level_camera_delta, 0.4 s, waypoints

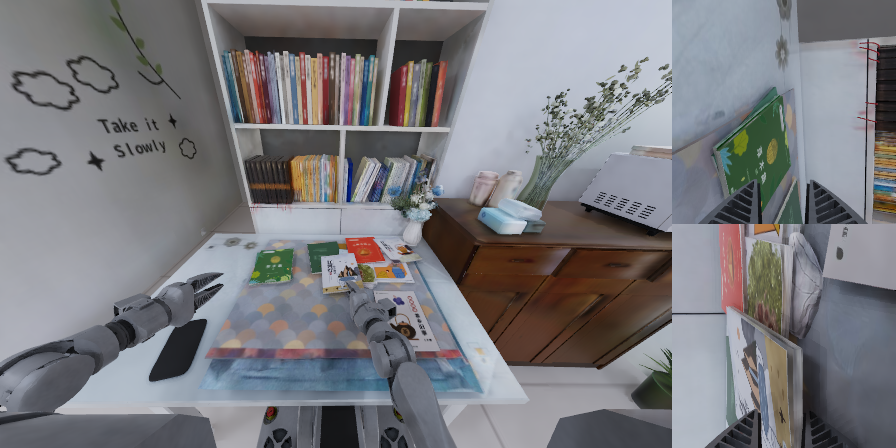R 64 585 528, -23 36 90, 8 93 -35, 27. L -365 459 432, 16 37 91, 7 -93 37, 30. Base. Camera 609, 1 49 87, 100 -2 0

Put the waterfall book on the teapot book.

R497475505522500506473 L500500500500500500499 B500500500
